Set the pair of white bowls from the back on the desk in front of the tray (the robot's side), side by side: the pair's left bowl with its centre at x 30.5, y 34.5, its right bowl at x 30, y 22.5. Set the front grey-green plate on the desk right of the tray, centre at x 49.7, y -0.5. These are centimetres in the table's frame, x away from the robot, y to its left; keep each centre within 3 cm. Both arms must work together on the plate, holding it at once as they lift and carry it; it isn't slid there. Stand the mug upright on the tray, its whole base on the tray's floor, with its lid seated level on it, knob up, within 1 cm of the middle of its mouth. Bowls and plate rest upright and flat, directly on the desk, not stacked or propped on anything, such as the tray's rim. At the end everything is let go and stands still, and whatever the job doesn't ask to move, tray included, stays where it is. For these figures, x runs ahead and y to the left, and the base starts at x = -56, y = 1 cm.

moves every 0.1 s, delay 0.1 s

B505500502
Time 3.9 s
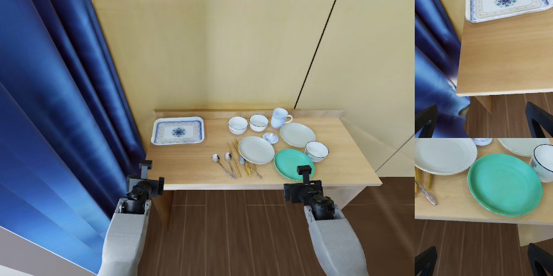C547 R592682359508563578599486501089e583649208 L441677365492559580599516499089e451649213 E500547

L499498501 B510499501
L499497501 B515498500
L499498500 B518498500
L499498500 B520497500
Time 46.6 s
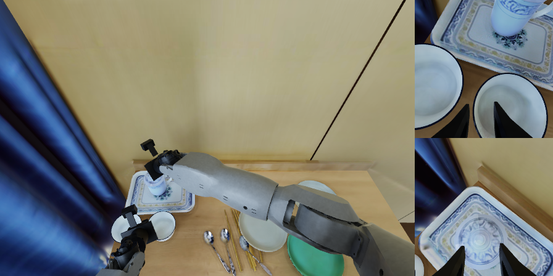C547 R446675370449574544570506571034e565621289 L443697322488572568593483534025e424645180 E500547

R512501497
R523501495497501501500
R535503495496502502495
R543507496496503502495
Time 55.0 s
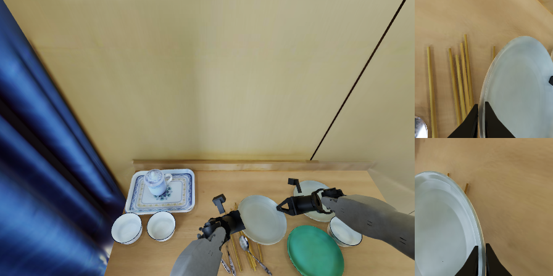C547 R573708342434572520573558536008e649612248 L531705330546572552581442510007e457657206 E500547

L500498501
L500498501
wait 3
R492500508 L492500509501501499493
R484500516501501500494 L484501518
R476499523501502500494 L477501526501502499493
R472499525 L474500530
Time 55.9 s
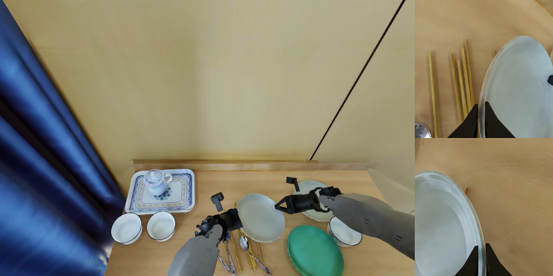C547 R570708344434572520574558535008e647613249 L529705333548572551580441508007e456656208 E500547

R472499525501502500494 L474500530500501500493
R474499525 L474501529500501500493
R476500524500502499494 L475501528500502499493
R473499524 L474502528e477494528
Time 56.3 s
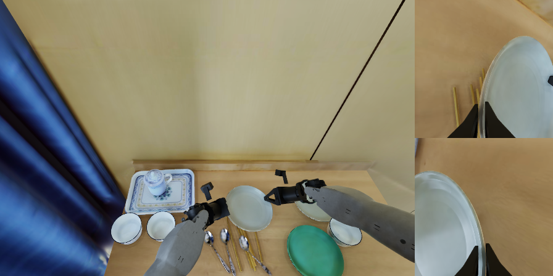C547 R561708354435573523575557533008e640618256 L519706344549571550580440506007e450656217 E500547

R473499525501502500494 L475501528501502499493e476493529
R472499525501502500494 L473499531
R473499524 L472501529501502500493
R473498524500502500494 L474501528
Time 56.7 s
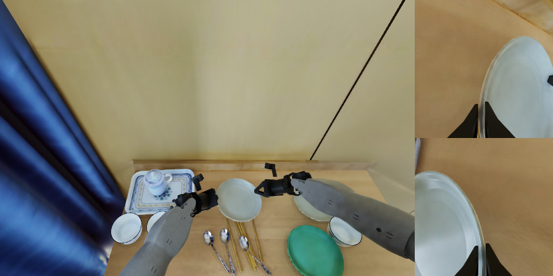C547 R552709363437573525577556531008e631621262 L510707354552570549579439503007e443653227 E500547

R473498524 L474501528500501500493
R473498525501502500494 L475500529500502500493e479487530
R472498525501502500494 L474501529e477485532
R471498524 L470499530501502500493
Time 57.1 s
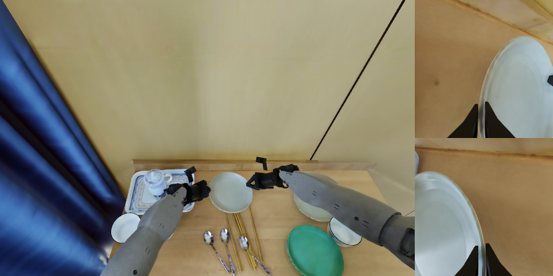C547 R545710371439574527579555528008e621623269 L502708364554569548578438501007e439650237 E500547

R472503523501501500494 L471505528
R475508521501501499494 L475511525500501500493
R484516512 L484518516
R491520505 L491522507
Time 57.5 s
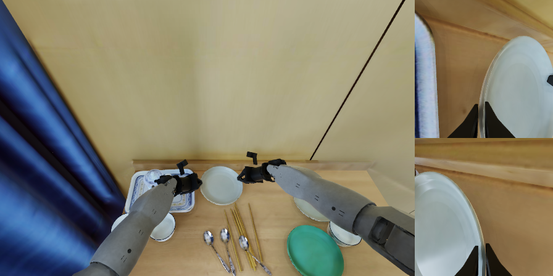C547 R536712380439574529580555526008e610625275 L493710373556568547578437499007e434646246 E500547

R497518501 L496520502e498496508
R498513499 L498515501e497496507
R497505501500499500516 L495505503500499501515
R495500502501499500516 L495500503500499500515
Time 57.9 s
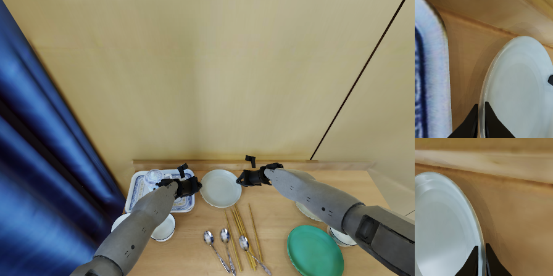C547 R536718380440575528580555526008e605626276 L493717374556569547578437499008e434645249 E500547

R495500501501499500513 L496501501500500500513
L495504500
L494505499
L494504499
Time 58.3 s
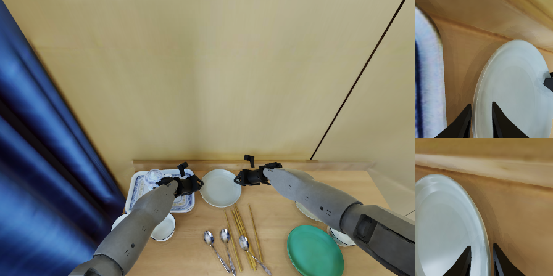C547 R535718380439574529579555526022e604626276 L494716375557567547577436498021e434644250 E500547

L496504499
L496503499
L498502499
R506491501 L493492498
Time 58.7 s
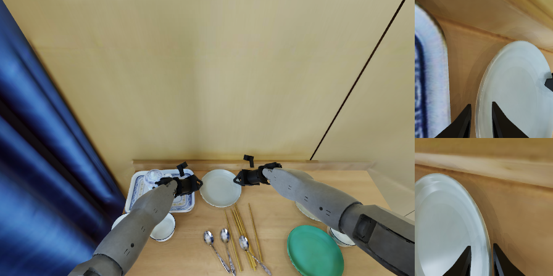C547 R534718380439574529579555527022e605626276 L493716375556568547577437499021e433644250 E500547

R512481501 L488483497
R513474494500501500512 L489475490500500500512
R511472487500501500512 L491476483500499500512
R505474478499500501518 L498479475500500499518
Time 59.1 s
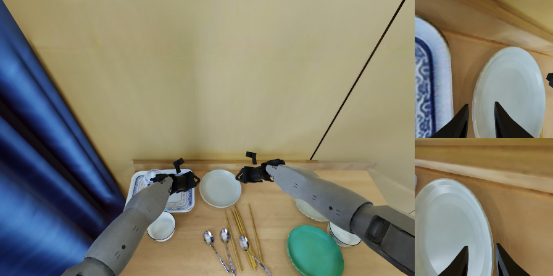C547 R537710380440574530580553528030e611625274 L489707374556568548578437499029e429644247 E500547

R503481472498500500513 L501482471499501500513e478499477
R502481471499500501518 L501481471499501500518e476497479
R502479472499500501512 L497477475500500500513
R504479476499500500516 L496478479500499500516
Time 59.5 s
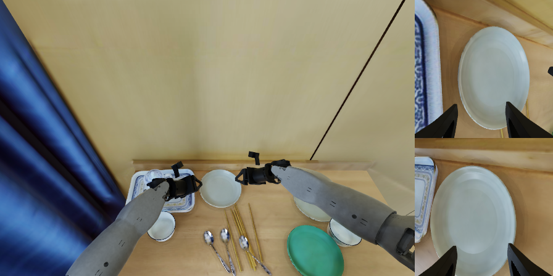C547 R536700371439574530579554528052e622623268 L489699363556568547578437499051e421644238 E500547

R504481478499500500511 L500480479500500500511
R502490487499500500506 L501491486500501500506e486495492
R502498493e507495499 L501500493e490495499
R502502498e504496502 L495503500
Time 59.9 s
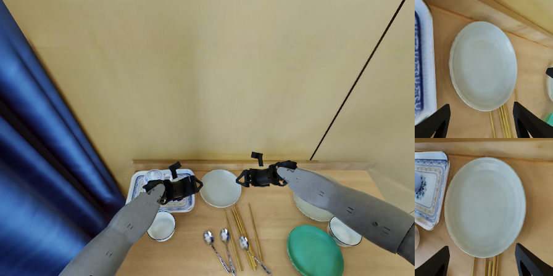C547 R537694364439574529579554528064e629622263 L490693357557568547577437498064e417643232 E500547

L496497503
R502497503 L499498502
R503498502
R502500500
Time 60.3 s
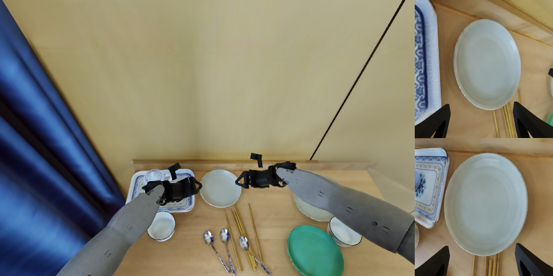C547 R537694364439574528579554528064e629621264 L489694357556568547578437499064e415643232 E500547

hold
hold
hold
hold
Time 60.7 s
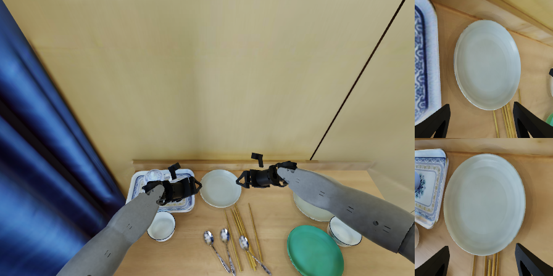C547 R537694364439574529579554527064e629621264 L489693357556568547578437499064e415643232 E500547

hold
hold
hold
hold
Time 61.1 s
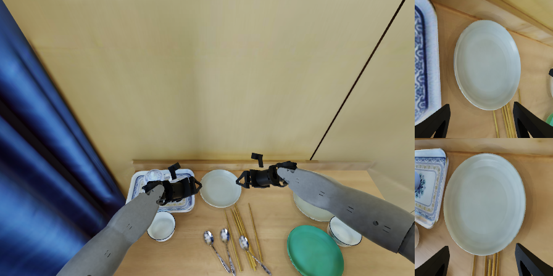C547 R537694364439574528579554527064e629621264 L489693357556568547578437499064e415643232 E500547

hold
hold
hold
hold
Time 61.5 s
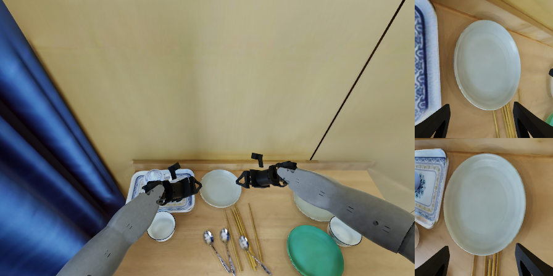C547 R537694364439574528579554527064e629621264 L489693357556568547578437499064e415643232 E500547

hold
hold
hold
hold
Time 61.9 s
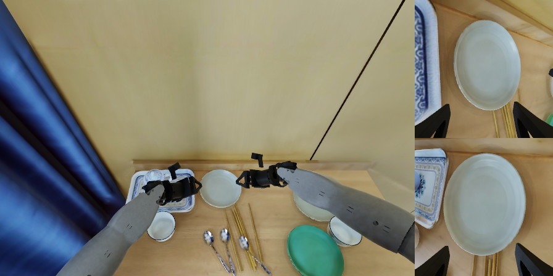C547 R537694364439574528579554527064e629621264 L489693357556568547578437499064e415643232 E500547

done
